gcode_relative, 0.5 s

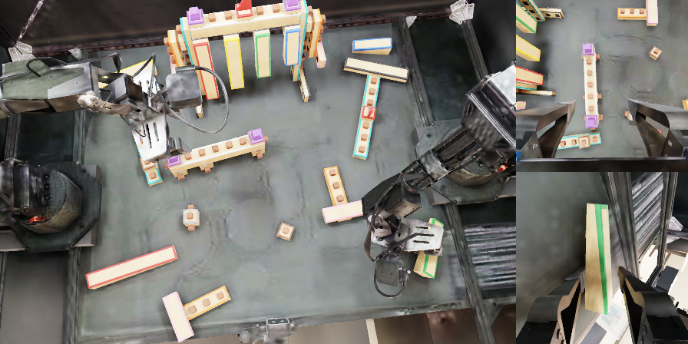R -194 -343 28, -36 -64 -68, -28 -62 74, 38. L 44 136 245, 5 -47 -88, -99 -12 0, 63. Camera -273 25 910, 32 -2 -95, -11 -99 -1

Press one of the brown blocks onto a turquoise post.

T1 G91 G1 X15.1 Y27.8 Z25.1 A0.1 B-0.1 C0.0 S38.4
T2 G91 G1 X0.0 Y0.0 Z0.0 A0.0 B0.0 C0.0 S63.6
